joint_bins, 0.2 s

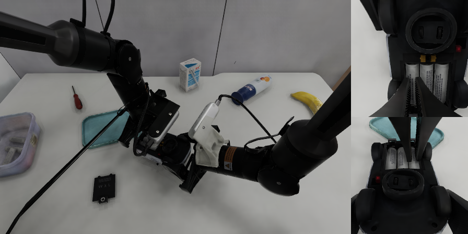R joints 39 113 -22 -17 -59 -7, 244 -25 68, 46 74 -49, 87 -49 7, 80. L joints -37 114 -75 -11 47 89, 294 32 72, -1 -21 -98, -87 49 -10, 5. Camera 3 -15 465, 66 -2 -75, -2 -100 1

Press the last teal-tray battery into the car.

128 128 128 128 128 129 98 126 124 124 129 136 124 11
